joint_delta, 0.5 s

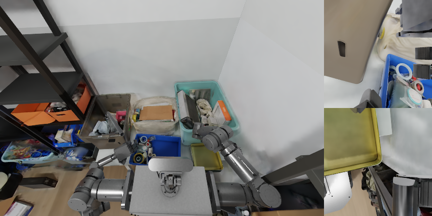R joints 9 123 -81 -60 133 107 143, 312 -426 222, 2 0 -100, 66 76 1, 124, tips -60 -28 152, -103 -169 146, -79 -190 142, -6 -90 64. L joints -63 -79 -130 111 -116 -91 -46, 360 334 155, 55 19 -81, 70 -63 33, 73, tips -58 71 137, -72 151 129, -51 179 130, -11 105 32. Camera -111 8 1214, 66 5 -75, 3 -100 -3

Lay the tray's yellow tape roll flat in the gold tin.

L527428525544550563450486t500505496i504492498m504492500r500500500
